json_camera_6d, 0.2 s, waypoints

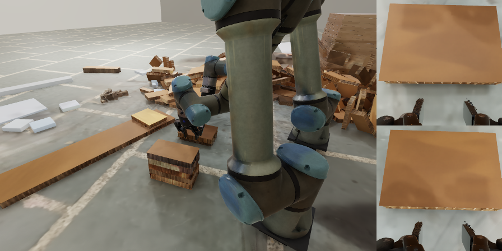R 92 -46 1109, -12 97 21, -93 -19 32, 50. L 15 51 946, 13 65 75, 93 19 -32, 51. Camera 604, 0 -86 -51
{"right": {"position": [0.092, -0.046, 1.109], "rotation": [-0.347, 0.153, -0.925, -0.930, -0.185, 0.318], "gripper": 0.050}, "left": {"position": [0.015, 0.051, 0.946], "rotation": [0.347, -0.740, 0.576, 0.929, 0.187, -0.320], "gripper": 0.051}}

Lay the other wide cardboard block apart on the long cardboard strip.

{"right": {"position": [0.086, -0.019, 1.110], "rotation": [-0.355, 0.151, -0.923, -0.926, -0.189, 0.326], "gripper": 0.050}, "left": {"position": [0.021, 0.063, 0.973], "rotation": [0.349, -0.740, 0.575, 0.928, 0.187, -0.322], "gripper": 0.050}}
